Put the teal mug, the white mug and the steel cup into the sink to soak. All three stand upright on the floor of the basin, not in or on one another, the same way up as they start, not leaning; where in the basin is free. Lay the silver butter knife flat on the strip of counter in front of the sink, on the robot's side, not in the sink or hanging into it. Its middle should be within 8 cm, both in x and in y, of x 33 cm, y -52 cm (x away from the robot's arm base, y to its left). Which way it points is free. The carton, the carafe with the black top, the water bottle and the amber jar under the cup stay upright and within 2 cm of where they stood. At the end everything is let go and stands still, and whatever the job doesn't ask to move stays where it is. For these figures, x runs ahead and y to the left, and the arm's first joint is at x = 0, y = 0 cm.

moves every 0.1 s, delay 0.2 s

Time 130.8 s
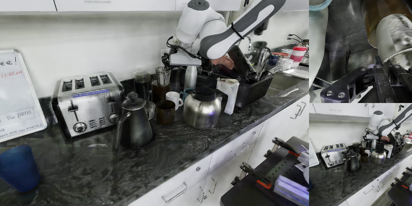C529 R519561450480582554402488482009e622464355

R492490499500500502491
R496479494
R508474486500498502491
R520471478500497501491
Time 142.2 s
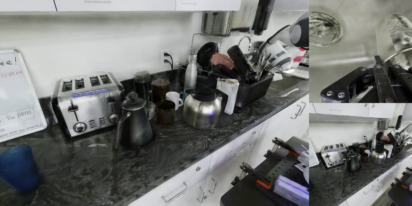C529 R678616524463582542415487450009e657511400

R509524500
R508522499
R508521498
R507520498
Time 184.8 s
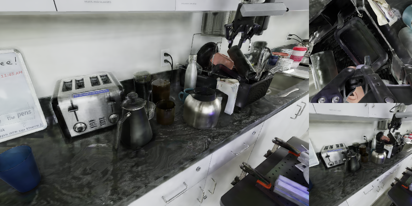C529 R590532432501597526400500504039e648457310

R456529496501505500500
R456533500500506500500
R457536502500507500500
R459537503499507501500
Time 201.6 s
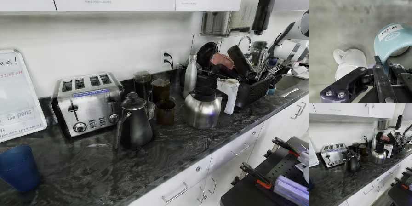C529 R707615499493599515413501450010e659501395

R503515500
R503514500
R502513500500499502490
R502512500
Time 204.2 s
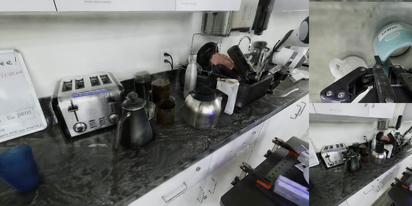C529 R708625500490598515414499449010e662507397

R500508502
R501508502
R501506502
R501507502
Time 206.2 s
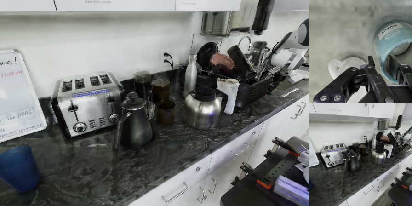C529 R708628501490598516414500449031e662509398

R501502497
R500501497
R500501498
R499501498
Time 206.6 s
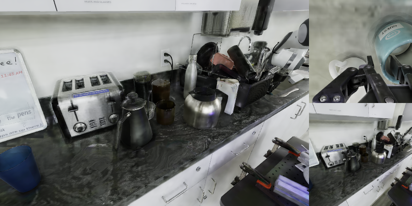C529 R708628501490598516414499449032e662509398

R500501498
R500501498
R501485498
R501469498
R502450497
R502436493
R502427487
R502423482497501500500
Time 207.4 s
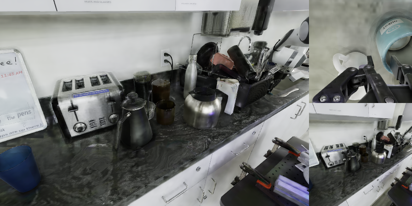C529 R709622502490598517414501448032e662506396

R503424478496502500500
R503426476496502500500
R504429475497502500540
R505430474497502500540
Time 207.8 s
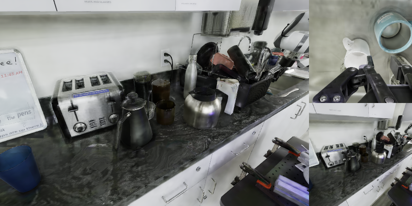C529 R711600501490598518415501447032e662495391

R502451479497502500540
R499472483497502500540
R497490488497502499530
R497501491496502499517
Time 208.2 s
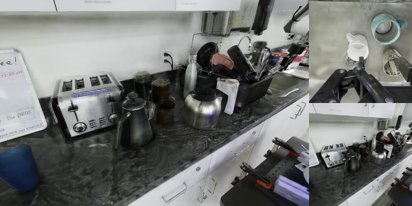C529 R713581496489598518415500447063e661486384

R498502493496502499505
R499500495497502499500
R499498496498502499500
R500497497
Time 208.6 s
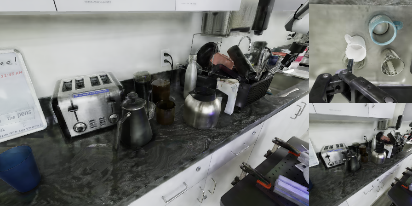C529 R712580495489598517415500448087e661484383

R500498498
R500498498
R500498499
hold
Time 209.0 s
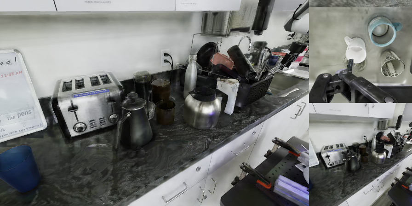C529 R712580494491598515414500449087e660484383

hold
hold
hold
hold
hold
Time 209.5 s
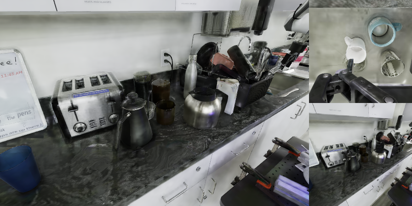C529 R712579494491598515414500449087e660484383

hold
hold
hold
hold
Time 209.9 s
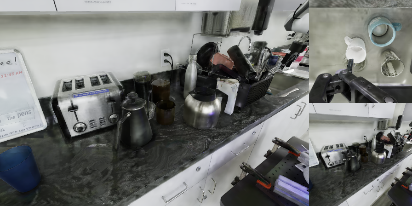C529 R712579494491598515414500449087e660484383

hold
hold
hold
hold
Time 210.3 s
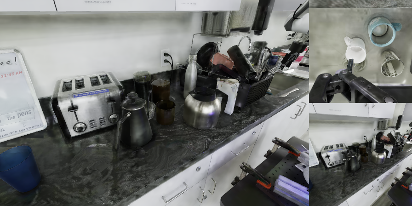C529 R712579494491598515414500449087e660484383

hold
hold
hold
hold
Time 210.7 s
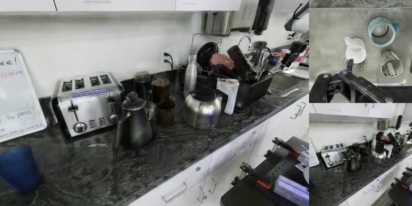C529 R712579494491598515414500449087e660484383

done
